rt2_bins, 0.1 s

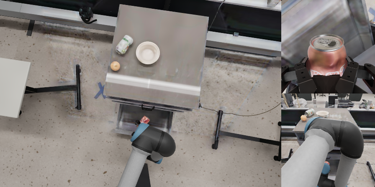R 490 34 -414, 36 6 -93, 54 80 26, 62. Camera 534 51 1137, 14 1 -99, 10 -99 0

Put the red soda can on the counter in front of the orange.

0 129 134 141 128 128 125 69
